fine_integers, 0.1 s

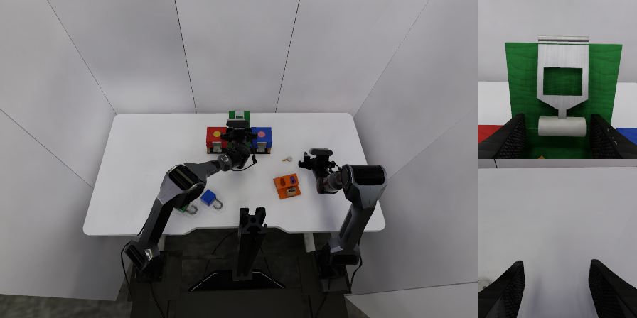R 424 -312 67, 88 -1 -48, -1 -100 0, 52. L 515 5 140, 91 1 -42, 0 -100 0, 51. Camera -140 27 1003, 50 -2 -86, -1 -100 2
42387,-31151,6684,26946,-222,16063,5162,51484,490,14014,-26402,-15,-16913,5123

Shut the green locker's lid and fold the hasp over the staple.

42371,-31124,6679,26920,-221,16069,5186,51461,189,13910,-26574,141,-16881,1166
